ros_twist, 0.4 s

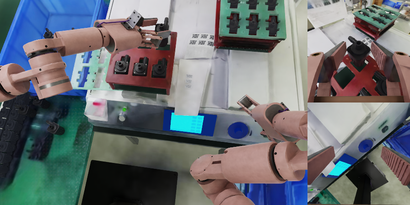R 390 -454 255, 29 -1 -96, -67 -72 -19, 81. L 595 -166 365, 61 -58 -54, -69 -73 0, 49. Camera 202 -239 875, 31 11 -94, 14 -99 -7

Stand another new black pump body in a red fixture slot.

right_twist: {linear: {x: 0.000, y: 0.000, z: 0.000}, angular: {x: 0.00, y: 0.00, z: 0.00}}
right_gripper: {position: 0.081}
left_twist: {linear: {x: 0.004, y: 0.000, z: -0.108}, angular: {x: -0.01, y: -0.01, z: 0.00}}
left_gripper: {position: 0.006}
